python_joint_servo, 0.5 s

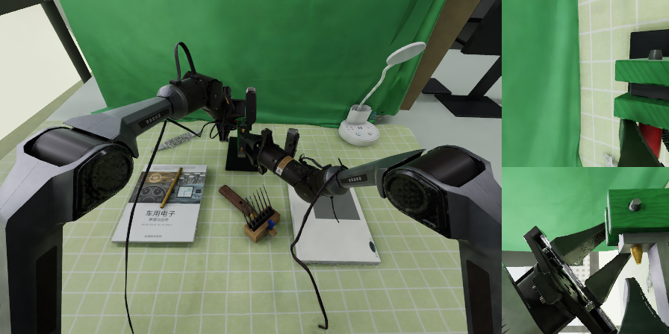R joints 29 132 -71 -19 -57 101, 483 43 106, 70 71 -1, -2 0 -100, 28. L joints -23 126 -110 7 39 69, 549 83 120, 60 -22 -77, -79 0 -61, 24. Camera 13 38 515, 67 -2 -74, 1 -100 4
right.servo_j([0.513, 2.296, -1.247, -0.340, -0.991, 1.765])
right.gripper.move(0.028)
left.servo_j([-0.401, 2.208, -1.926, 0.125, 0.687, 1.204])
left.gripper.move(0.024)

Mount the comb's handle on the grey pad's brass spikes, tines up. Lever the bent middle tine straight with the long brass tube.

right.servo_j([0.497, 2.255, -1.143, -0.346, -1.046, 1.751])
left.servo_j([-0.404, 2.144, -1.873, 0.129, 0.700, 1.198])
